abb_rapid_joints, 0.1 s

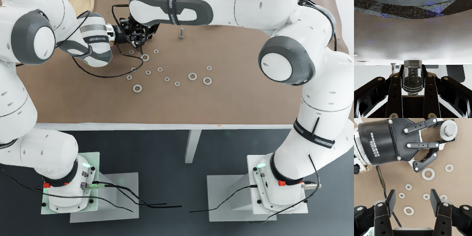R joints 28 26 22 -90 1 121 34, 449 137 128, -7 20 -98, 23 -95 -21, 57. L joints -10 18 -10 -131 -112 134 -30, 558 112 21, 38 -83 -41, 91 41 1, 31. Camera -219 6 985, 37 -2 -93, 0 -100 2
T_ROB_R: MoveAbsJ [28.4,26.5,21.7,-90.2,0.8,120.7,34.0], vmax, fine, tool0;
T_ROB_R: g_MoveTo 57.5;
T_ROB_L: MoveAbsJ [-9.8,18.0,-10.0,-130.7,-112.1,134.0,-29.6], vmax, fine, tool0;
T_ROB_L: g_MoveTo 30.7;

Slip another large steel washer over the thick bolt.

T_ROB_R: MoveAbsJ [32.2,21.7,20.9,-97.0,-2.4,121.6,43.6], vmax, fine, tool0;
T_ROB_R: g_MoveTo 57.7;
T_ROB_L: MoveAbsJ [-10.0,18.8,-10.0,-130.4,-111.8,134.2,-29.7], vmax, fine, tool0;
T_ROB_L: g_MoveTo 0.0;
